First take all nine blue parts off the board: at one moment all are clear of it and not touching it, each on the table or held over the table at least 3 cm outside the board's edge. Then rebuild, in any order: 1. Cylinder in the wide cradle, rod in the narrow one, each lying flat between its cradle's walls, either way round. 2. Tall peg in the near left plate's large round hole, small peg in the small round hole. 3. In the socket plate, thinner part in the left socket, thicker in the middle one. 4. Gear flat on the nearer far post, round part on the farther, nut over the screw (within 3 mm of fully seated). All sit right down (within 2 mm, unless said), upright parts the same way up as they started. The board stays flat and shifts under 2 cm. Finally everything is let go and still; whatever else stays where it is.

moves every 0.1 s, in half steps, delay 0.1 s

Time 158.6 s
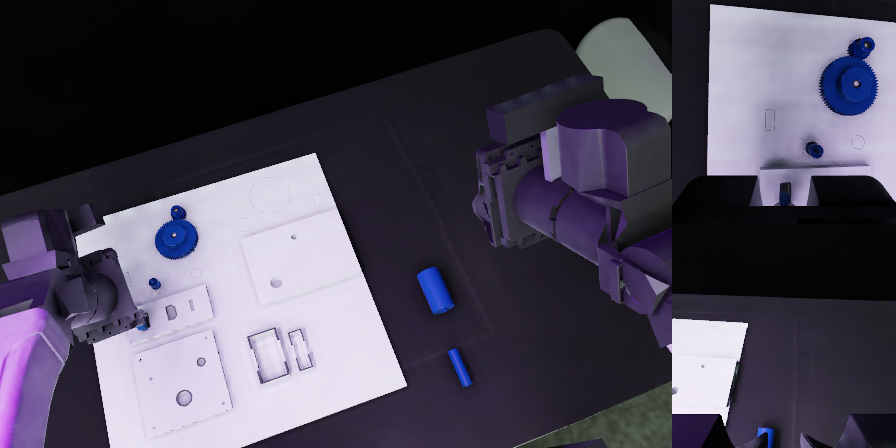C565 R541636317468564570592502539028 L434684299500593538593486535006

L503508503
L504508502
L504508500
L504506500
L504506500
L504506500
L504506500
L505506498
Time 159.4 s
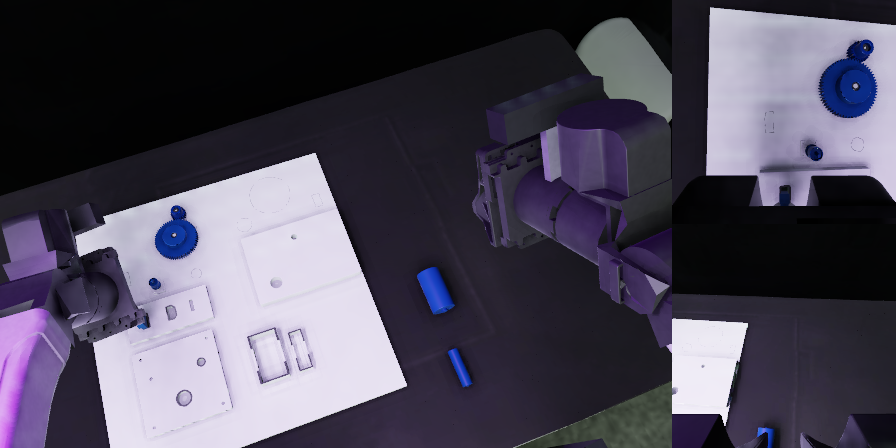C565 R541636317468564570592502539028 L434684300500592538593486535006

L502504496
L502504496
L502504496
L502504496
L502504496
L502504496
L502504496
L502504496
L502504496
L502504496
L497506497
L493508497
L490510498
L489512499
L488514501
L490516502497500503495
L495518502499500513495
L497518501501500522495
L499518502500500520495
L499514497498500514494
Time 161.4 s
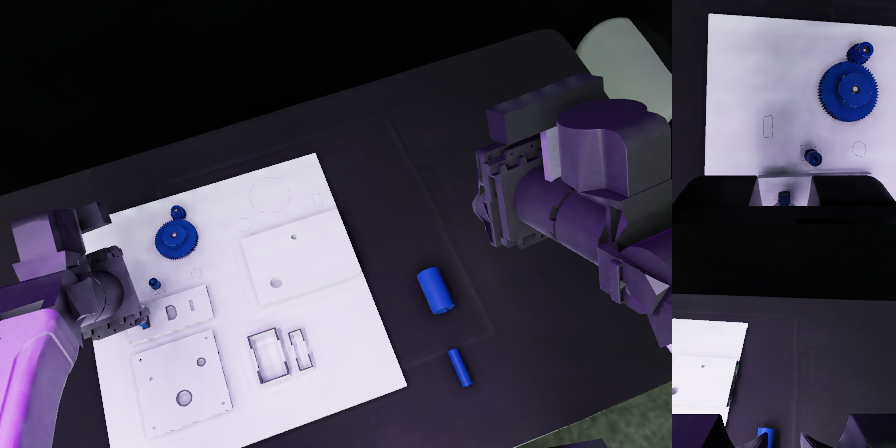C565 R541636317468564570592502539028 L434686301495592539593491534006

L497504497499500506494
L495502496
L497502497
L497502497
L497502497
L497502497
L497502497
L497502497
L497502497
L497502497
L497502497
L497502497499500502514
L497502497499500502514
L497502497499500502514
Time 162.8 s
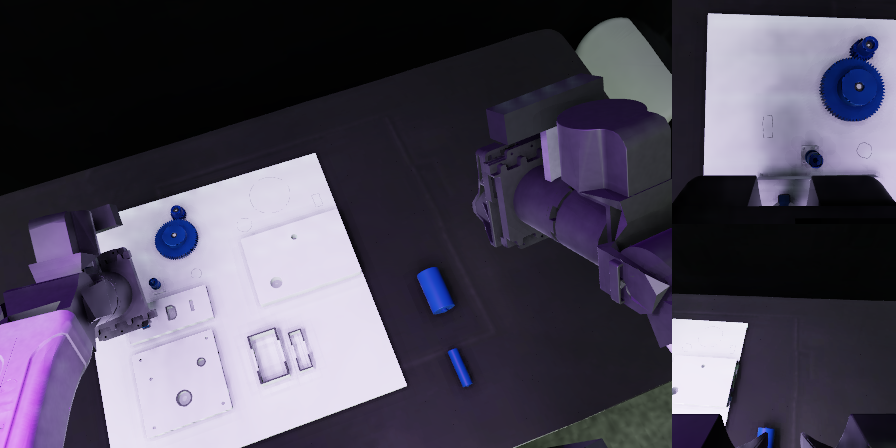C565 R541636317468564570592502539028 L434687301492592539594494534014

L492496498
L490498498
L493496497
L496466500
L497436501504500502500
L502410496507498503500
L504384500515498505500
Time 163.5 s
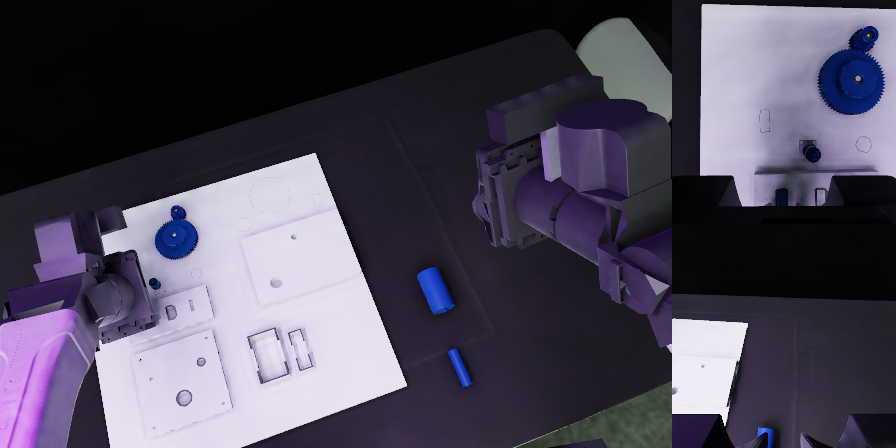C565 R541636317468564570592502539028 L435687299492593536594495534021

L529380480520494505500
L550376459522492504500
L581398430521486503500
L600428412517482501500
L605452406514478502517
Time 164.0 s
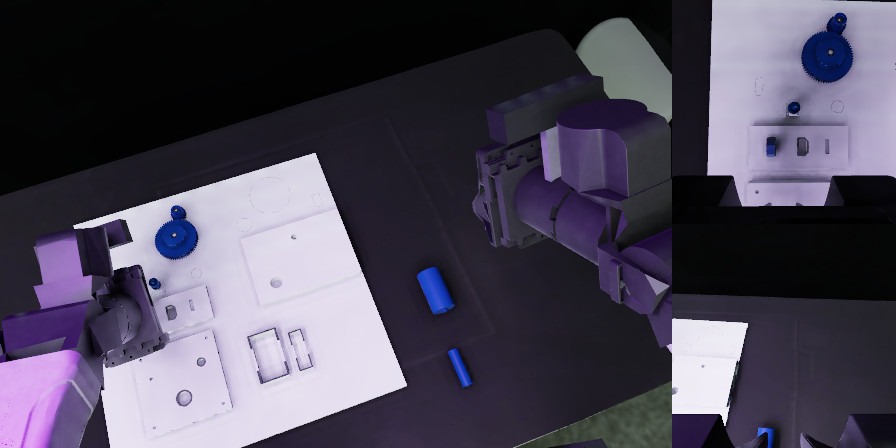C565 R541636317468564570592502539028 L444676288489592537594497535021

L600460412517472501517
L595462418519468502509
L593462422520466500500
L593468418515466500500
L594476411511466501500
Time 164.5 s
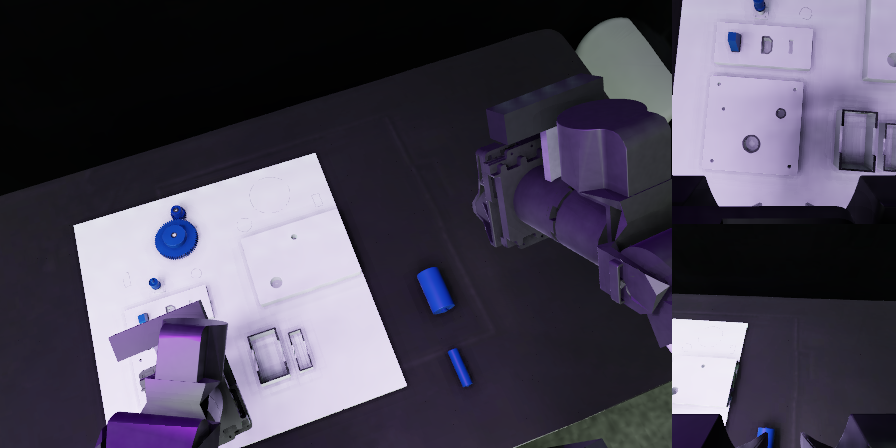C565 R541636317468564570592502539028 L466676265483592535591500542037

L581486416511466501500
L569492426509468500500
L545496450512470499500
L530498472515474496500
L516498494516478494500
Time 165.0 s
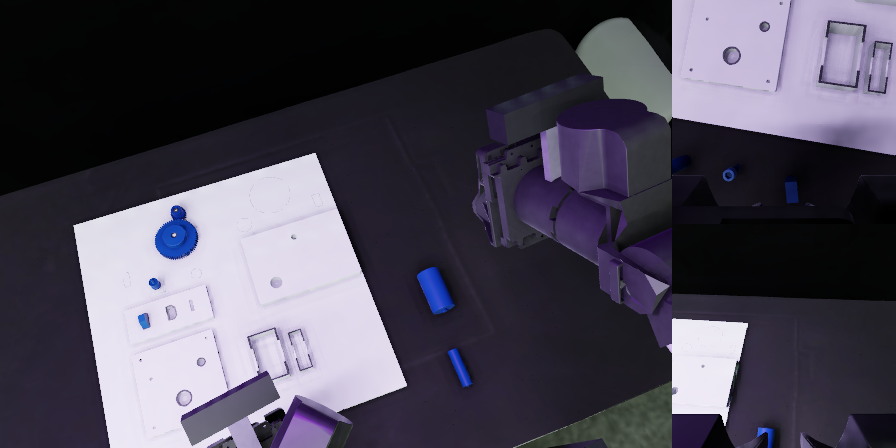C565 R541636317468564570592502539028 L482680248476592531586506550037

L510496507517482492500
L513484519518488491500
L517478525518492489500
L519472526518494489500
L517472525518496491500
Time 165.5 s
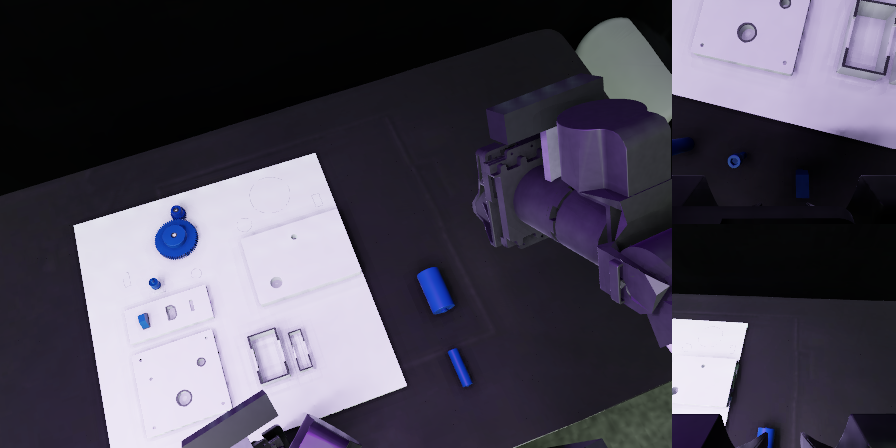C565 R541636317468564570592502539028 L481684244472592529583507556037

L516472523518496491500
L516472523517496492500
L514474522515498492500
L509480518511498494500
L507484514507498494500
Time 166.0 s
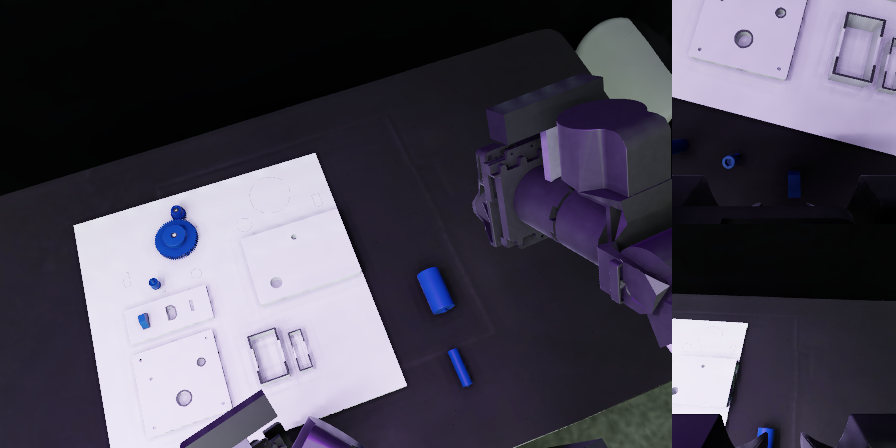C565 R541636317468564570592502539028 L482682246474591533582503557037

L505490509
L504492506
L503494503
L501496503
hold
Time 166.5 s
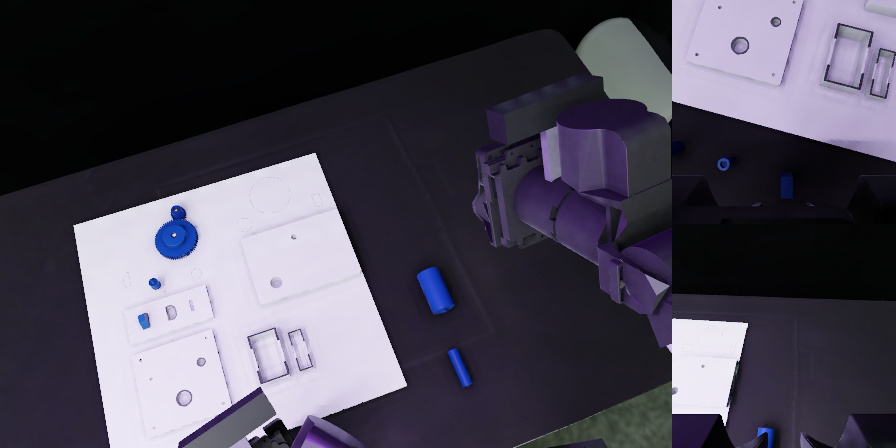C565 R541636317468564570592502539028 L483681248475590536582500558037

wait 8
L494504508
L487504518499502502500
L489506519
L494508517
L499512511
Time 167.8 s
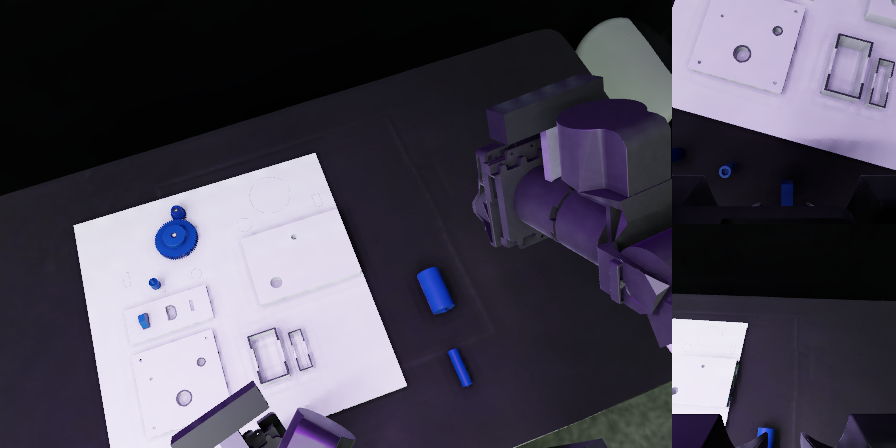C565 R541636317468564570592502539028 L482680249476590536581499558037

L498514508
L499522506
L498530504
L499534502
L495540496
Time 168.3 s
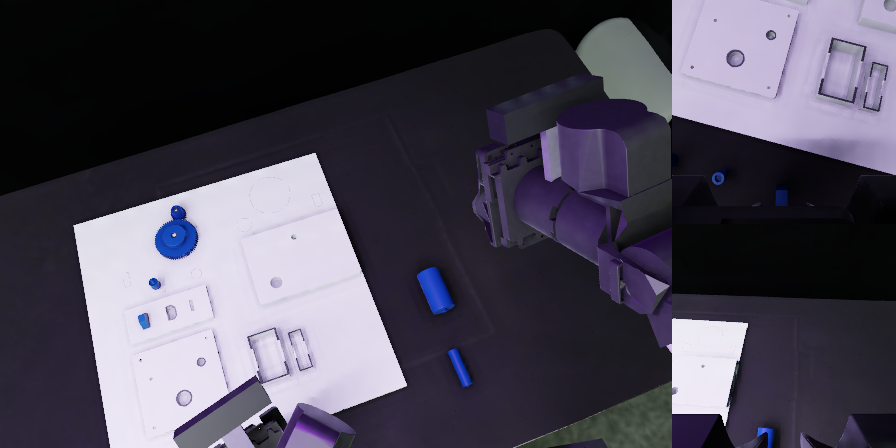C565 R541636317468564570592502539028 L483681251476590538582497557037

L493542492495502502500
L493542492494502504500
L494540493495502502500
L494532493495502502500
L493528490495502502500
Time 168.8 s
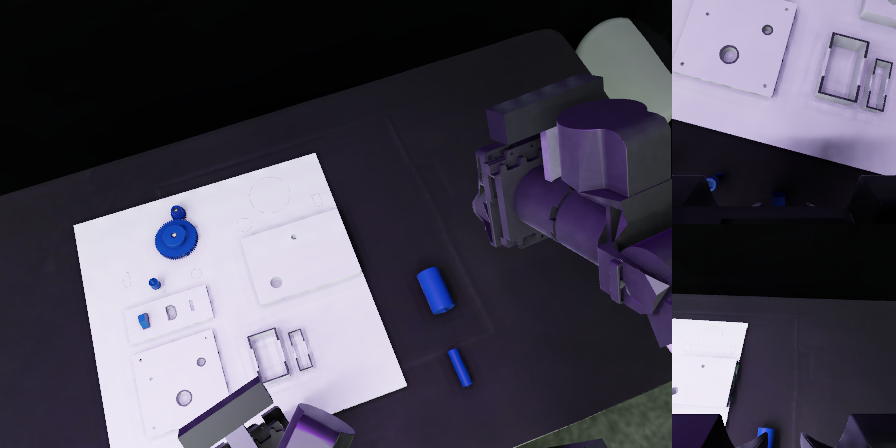C565 R541636317468564570592502539028 L483684252477589538582497557037

L493524492494502504500
L492524490494500504500
L492524490494500504500
L492524490494500504500
L492520490494500504500
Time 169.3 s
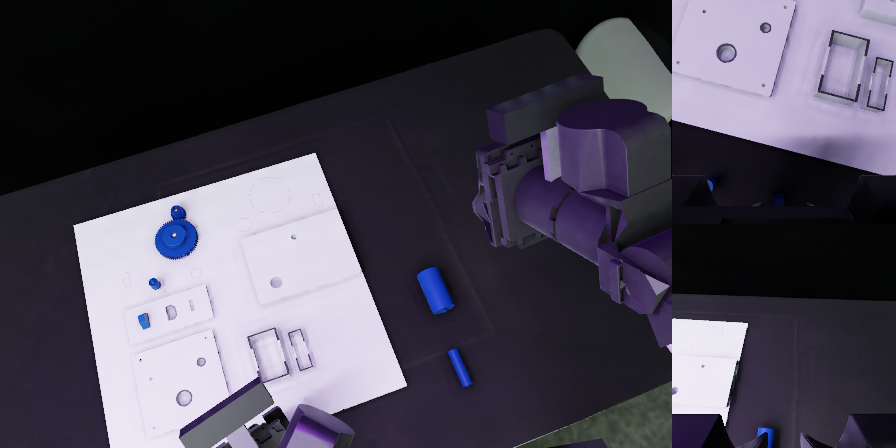C565 R541636317468564570592502539028 L483685252477590538582497557037

L494512493
L498504499
hold
hold
hold
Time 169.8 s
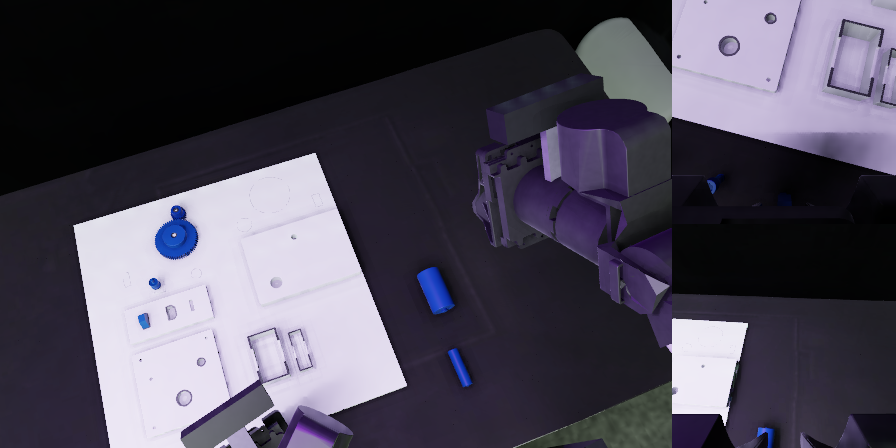C565 R541636317468564570592502539028 L482687251476590536582499557037

hold
L498500499500500500462
L498500499500500500462
L500500500500500500477
L500500500500500500492
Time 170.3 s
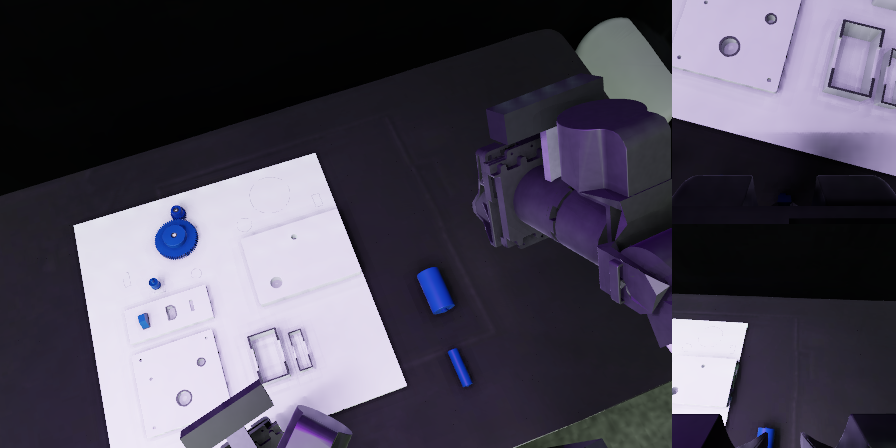C565 R541636317468564570592502539028 L482687251476590536582499557009

L500500500500500500492
L500500500500500500492
L500474500
L500450500
L489432515501504498492
L480418533502504496492
L452424566503510495492
L432434590501516494492
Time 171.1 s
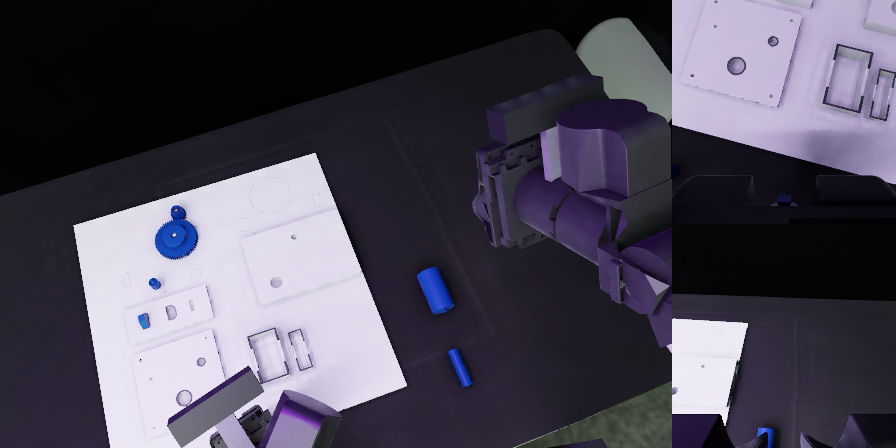C565 R541636317468564570592502539028 L479680254476590536582498557009

L417456607498524490492
L418474616496530489492
L423486623499536488492
L429486630504540486492
L429484635509538486492
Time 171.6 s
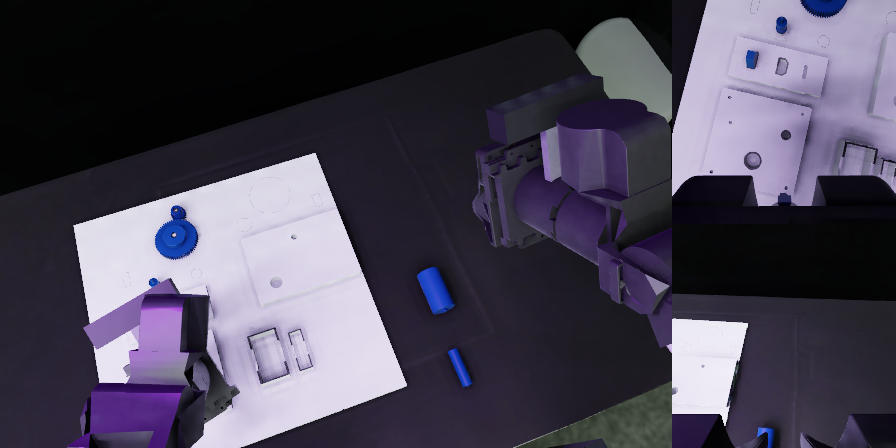C565 R541636317468564570592502539028 L460675276484593534585495553009

L426484636508536488492
L436492618507532490492
L449502595504528491492
L475514550499522493492
L491522524496516494492
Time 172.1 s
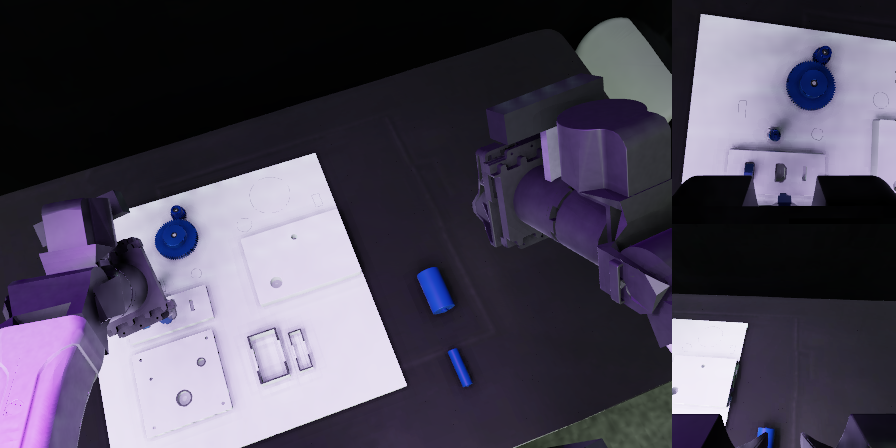C565 R541636317468564570592502539028 L443676301495591540591488540009

L503524508495510496492
L505522504499508497492
L504512506
L503504508
L502502505
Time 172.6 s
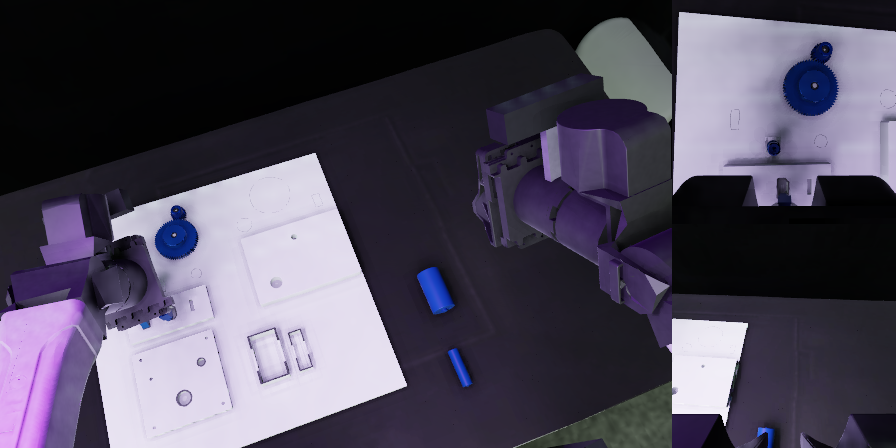C565 R541636317468564570592502539028 L443680302498592539593487535009

L503502503
L501502503
hold
hold
hold
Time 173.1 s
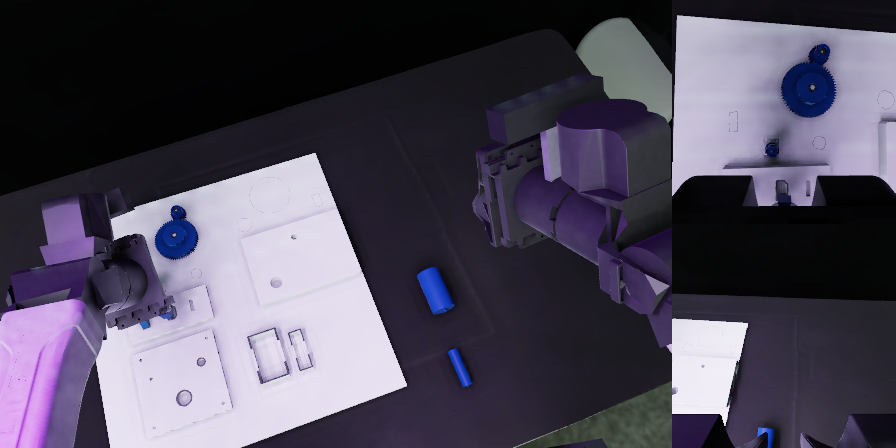C565 R541636317468564570592502539028 L443680303499592539593486535009

hold
L500510500
L500516500
L500520500
L500518500
L499516502
L499516502
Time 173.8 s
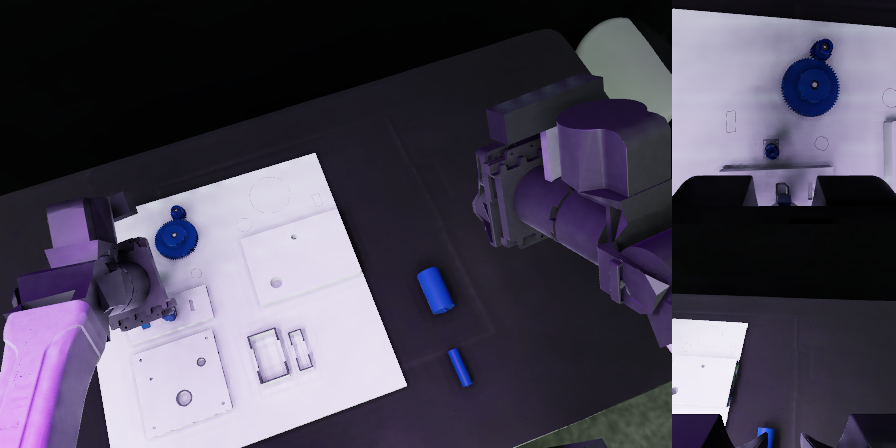C565 R541636317468564570592502539028 L443683303499592539593486534009

L499512502
L499510502
L500508500
L501508498
L501508498
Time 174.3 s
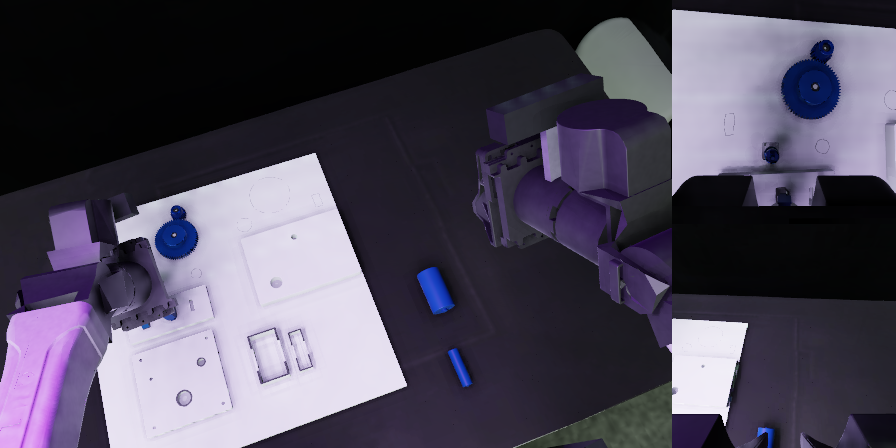C565 R541636317468564570592502539028 L443684303499592540593486534009

L499508497
L499508497
L499508497
L499508497
L499506497
L499506497
L501506498
L501506498
L499506497
L494506495
L486506491
L485506491
L483506490
L484508492
L485510495496498505492
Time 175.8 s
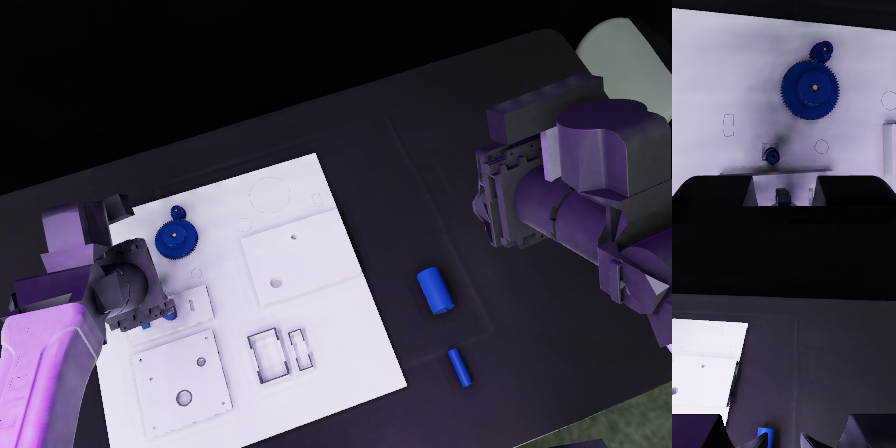C565 R541636317468564570592502539028 L443684303502591541593483534009

L487512499495498506492
L490516502495498506492
L490518502495498506492
L490518502496498509492
L496518500496498518492
L500520500498498528492
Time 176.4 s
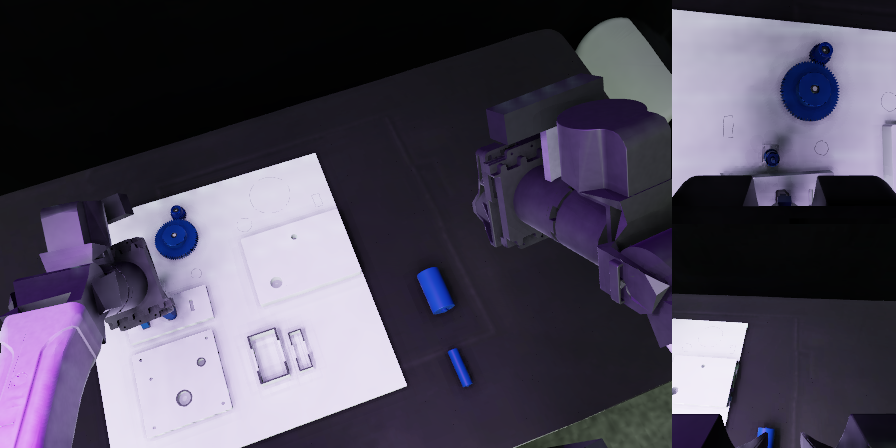C565 R541636317468564570592502539028 L443684304502591541593482534009

L494520499498496528492
L495510497497498521492
L494504495497498512491
L494504495498498508491
L494504495498498508491
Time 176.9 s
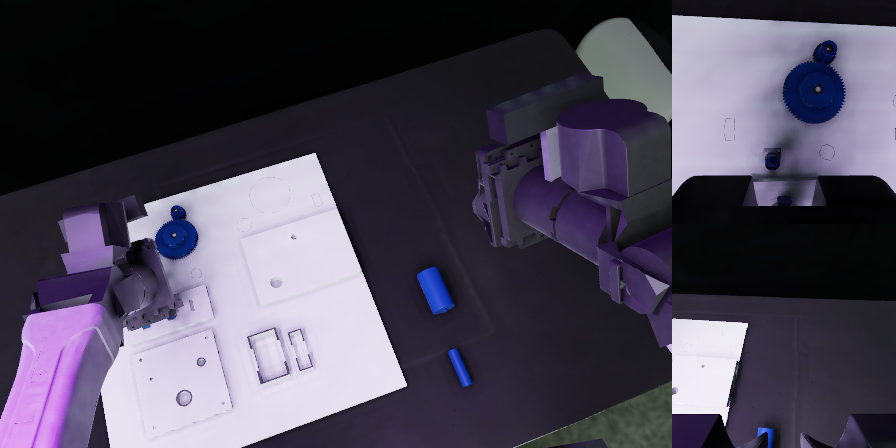C565 R541636317468564570592502539028 L442686304494591541594491534009

L494504495498498508491
L494504495498498508492
L494504495498498508492
L494504495498498508492
L494504495497498507492
L494504495497498507492
L494504495497498507492
L494504495497498507492
L494504495497498507515
L494504495497498507515
L494504495497498507514
L493496497498498508500
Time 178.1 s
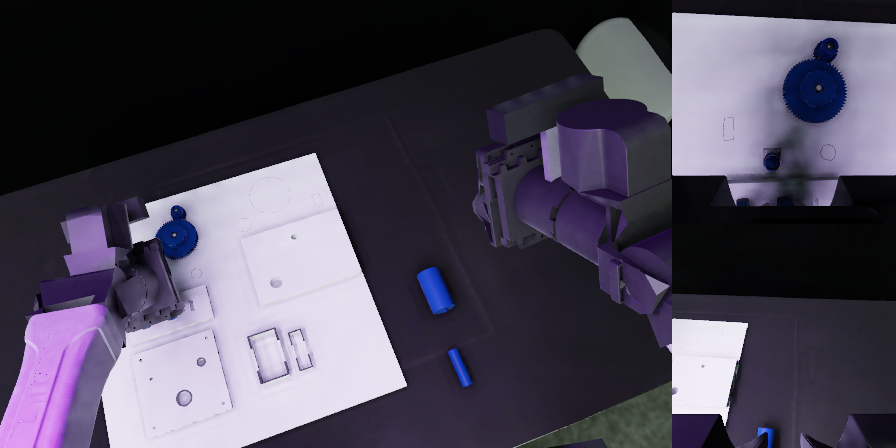C565 R541636317468564570592502539028 L442687304493591541594492534024

L495496497
L495496497
L495496497
L497496497
L501462498
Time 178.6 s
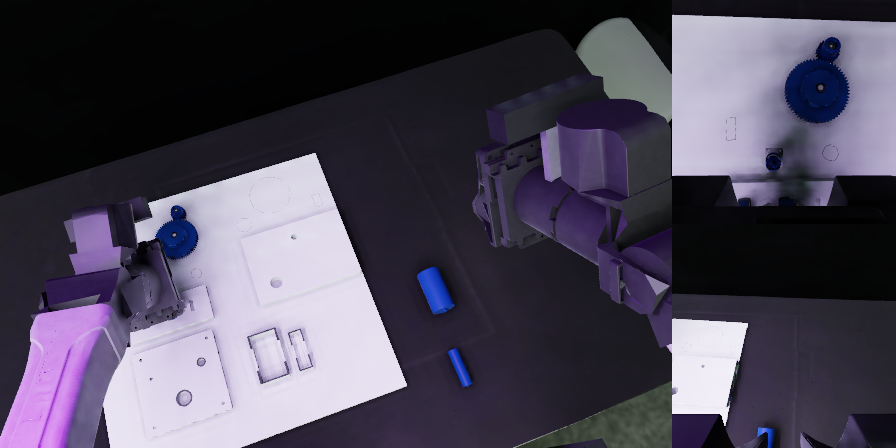C565 R541636317468564570592502539028 L442687304491591540594494534023

L500428500504500500500
L506400492506502501500
L511374494515506500500
L528372458518512499500
L542376424518518499500
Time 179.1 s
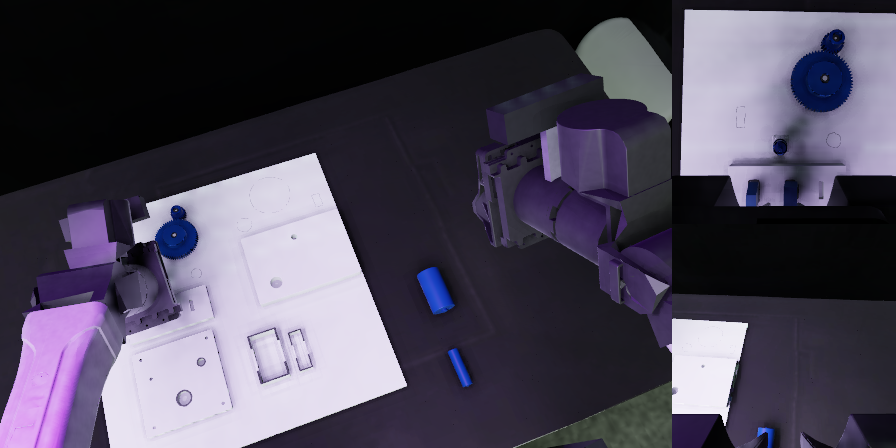C565 R541636317468564570592502539028 L442682300489592537594498534023

L558404388513526500500
L571438370507534499500
L577464366505540498515
L577472368505542498515
L575474372506540496508
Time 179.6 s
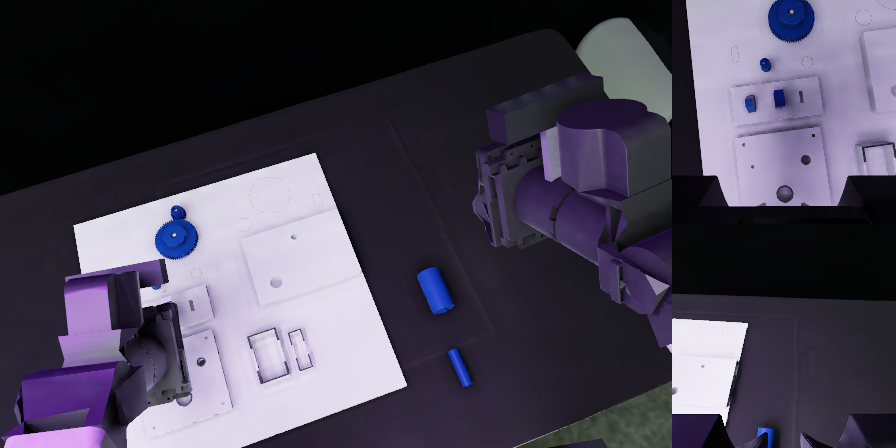C565 R541636317468564570592502539028 L451672275491592539598501519035

L576474374509540495500
L569492389505534494500
L563514397499528493500
L549528428497520492500
L537534449497514492500
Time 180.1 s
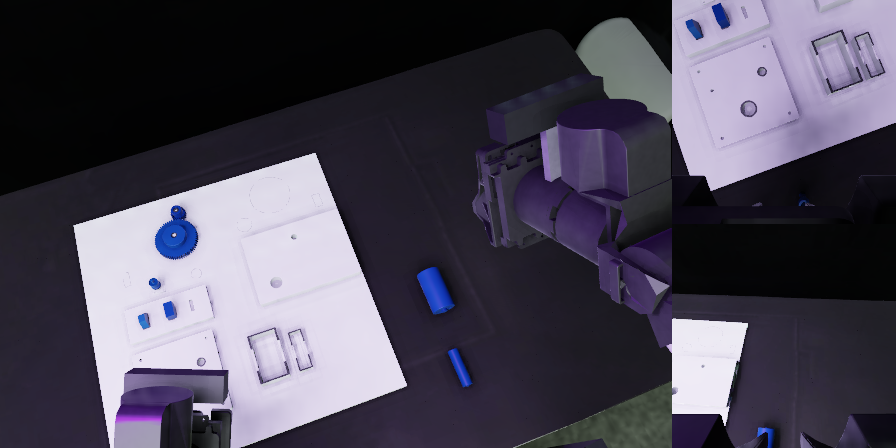C565 R541636317468564570592502539028 L462675250498593537600504498037

L527522480504508491500
L522510504511506490500
L521492521517504488500
L521482530518502489500
L520476527518502489500
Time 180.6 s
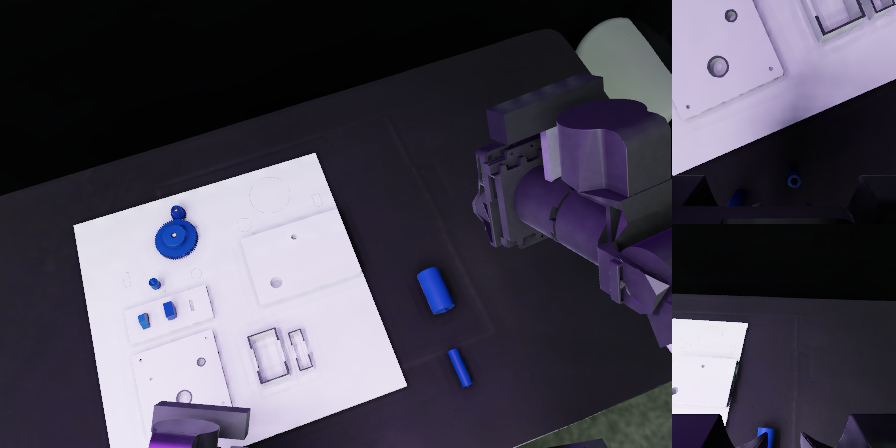C565 R541636317468564570592502539028 L463683242498595530600504493037

L520478524517504488500
L519478520516504490500
L519478520514504489500
L517480517513502491500
L515486511508502493500
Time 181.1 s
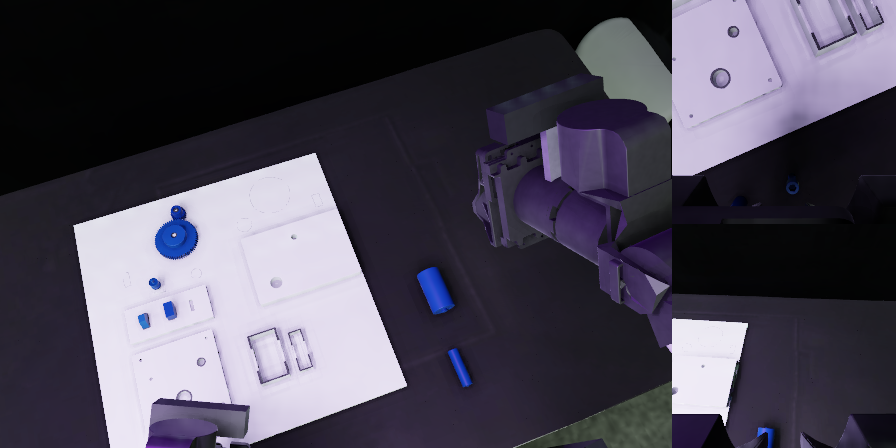C565 R541636317468564570592502539028 L464681244500594534600502493037

L509492509504502495500
L506494505
L503496503
L500496504
L498496504
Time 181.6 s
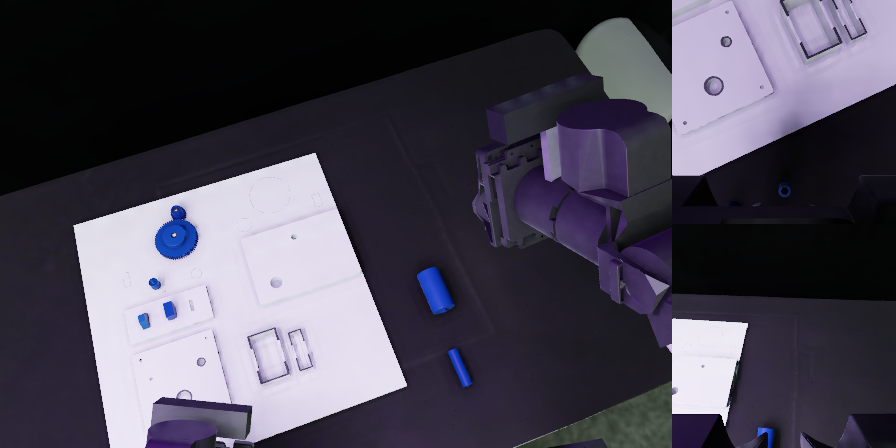C565 R541636317468564570592502539028 L466681245503593537600500492037

L498496504
L498496504
L499498502
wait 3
L499510502
L498518504
L497526505
L499532502
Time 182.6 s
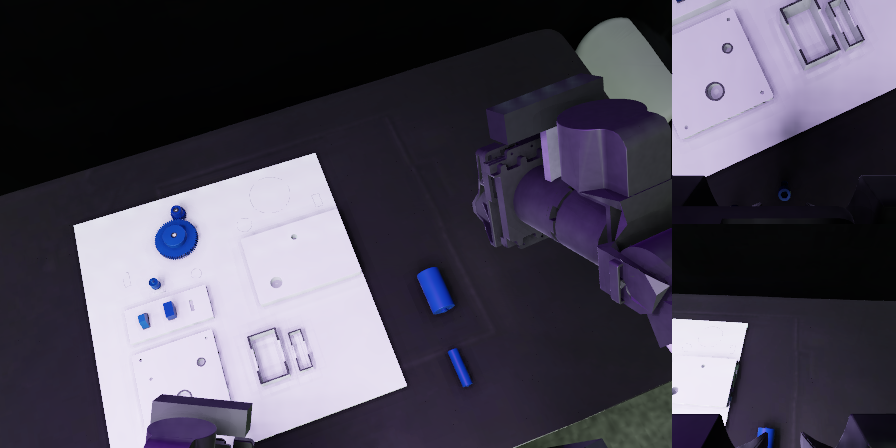C565 R541636317468564570592502539028 L466680246503592538600500492037

L497536497
L497538492
L496536494
L496534494
L497528492
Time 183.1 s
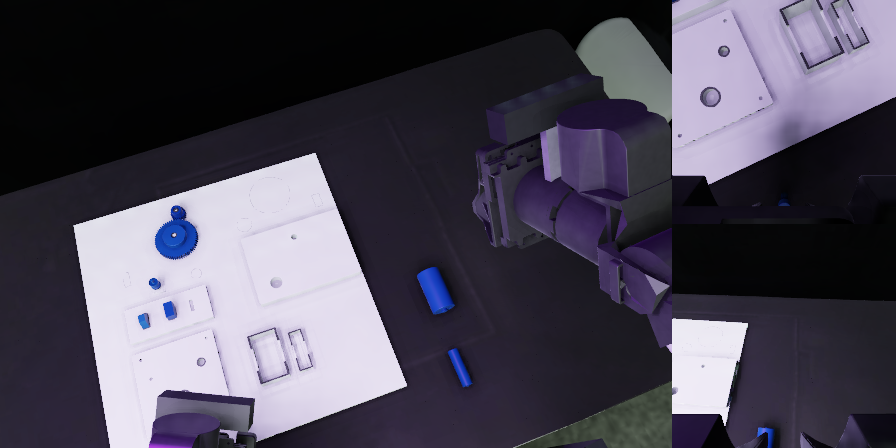C565 R541636317468564570592502539028 L466683248503592539600500492037

L496524489
L497520488
L496520485493498501500
L496522485493498501500
L496522485493498501500
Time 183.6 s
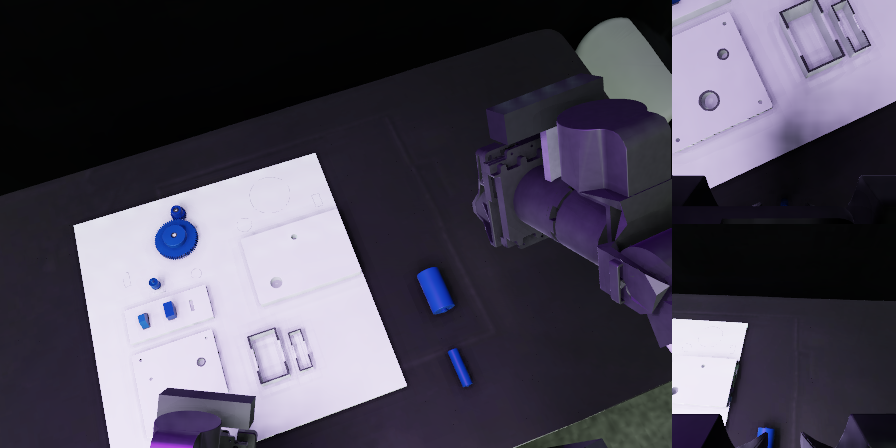C565 R541636317468564570592502539028 L466684249504592540600500492037

L498518486493498501500
L500510491
hold
hold
hold
L500500500500500500462
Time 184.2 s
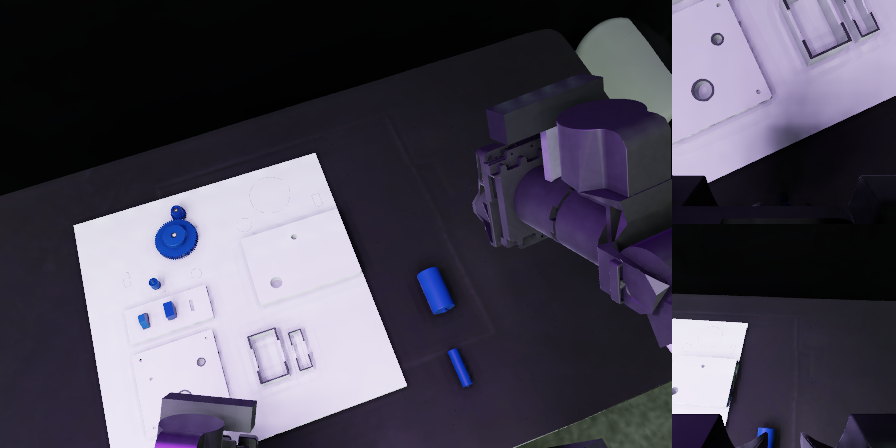C565 R541636317468564570592502539028 L466687247503593537600500492037

L498500499500500500462
L500500500500500500476
L500500500500500500491
L500500500500500500491
L500500500500500500491
L500478500
L499454502
L497444512
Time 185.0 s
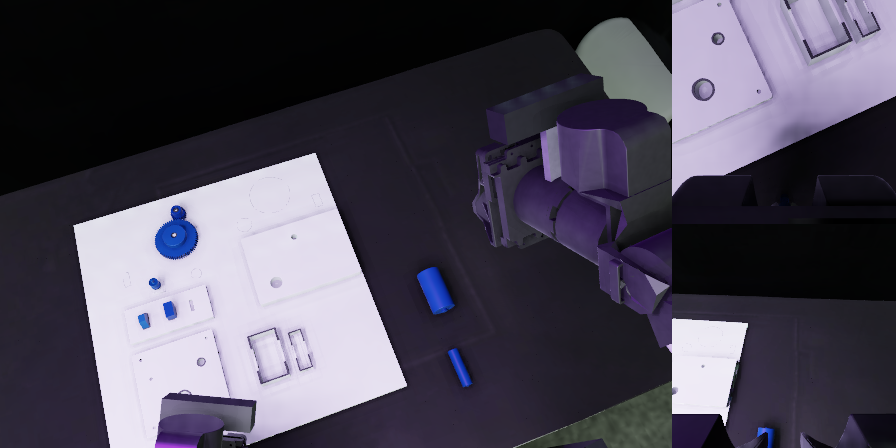C565 R541636317468564570592502539028 L466686246503593536600500492009

L495438526503498499491
L483446565505494498491
L469456596503488499491
L459474626502486501491
L459480642504486500491
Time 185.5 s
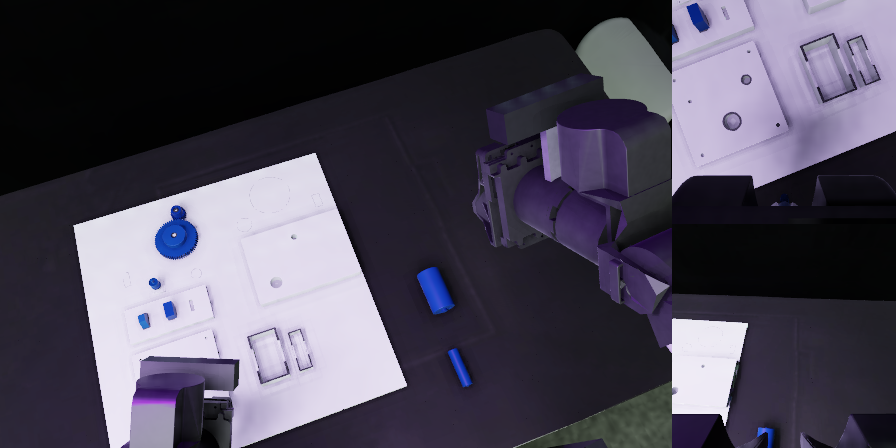C565 R541636317468564570592502539028 L463678258501593537600500499009

L462484639508488502491
L465484633511490501491
L473484606511492501491
L478488585509494500491
L485492551506498501491
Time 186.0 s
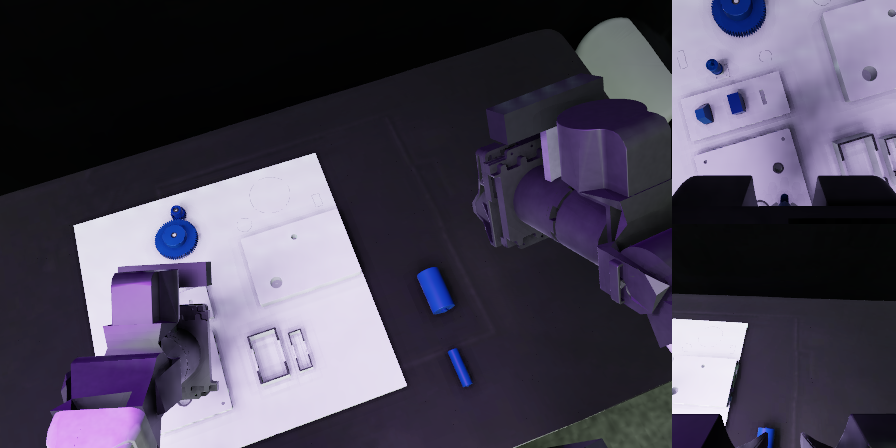C565 R541636317468564570592502539028 L456678282498592538600500507009

L492496532
L494502517
L494506517
L495504515
L495504511
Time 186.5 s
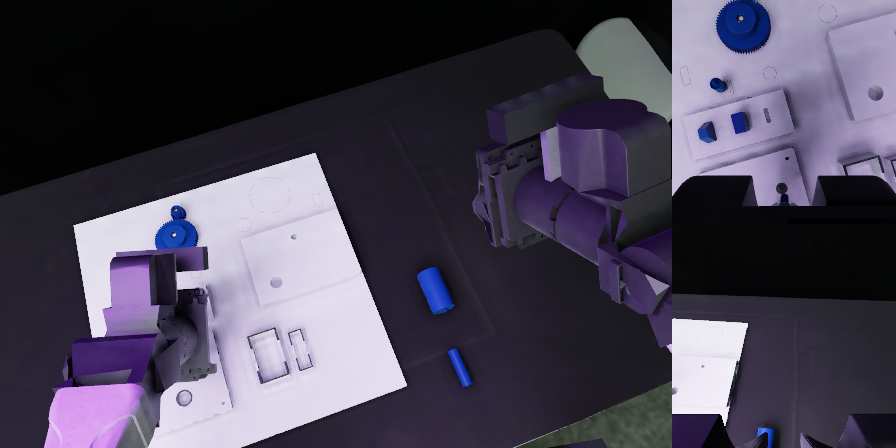C565 R541636317468564570592502539028 L455679286497592540600500508009

L495502506
L496504505
L496504505
L496504505
L497504503
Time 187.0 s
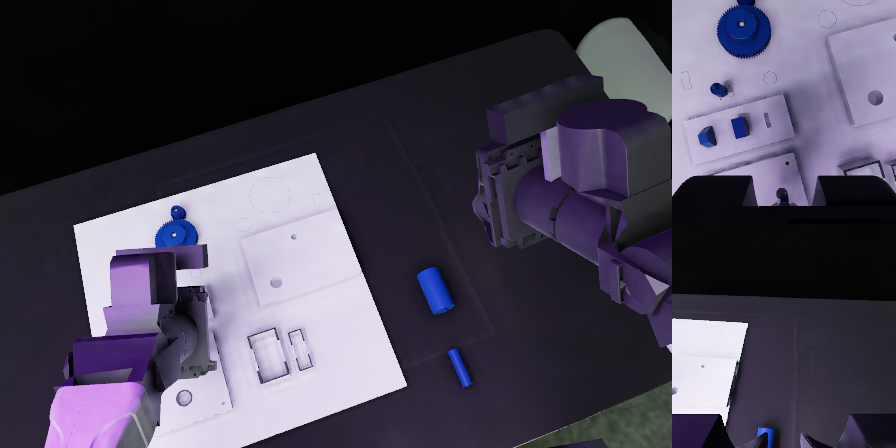C565 R541636317468564570592502539028 L455679287497591541600500508009

hold
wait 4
L498504499498500499491
L499510497
L497514497496500500491
L500512496
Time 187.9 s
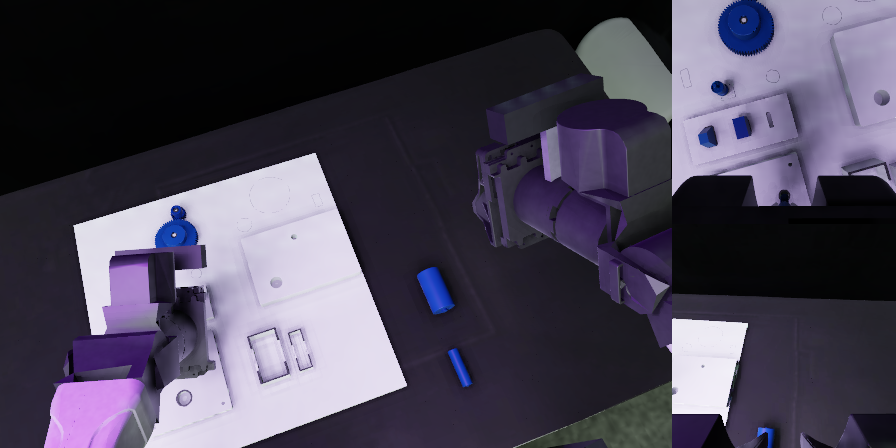C565 R541636317468564570592502539028 L455681287497592540600500508009

L500508496
L500504496
L500502496
L500502496
L500502496
L500502496
L500502496
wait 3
